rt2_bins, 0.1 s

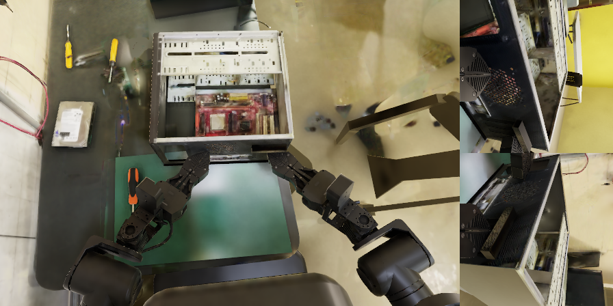R 370 -135 96, 75 60 -28, 62 -78 -1, 0. L 382 32 104, 74 -60 -31, -63 -78 1, 0. Camera 151 -4 817, 31 -4 -95, -11 -99 0

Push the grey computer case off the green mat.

0 130 128 128 128 128 128 254 130 127 128 128 128 128 255
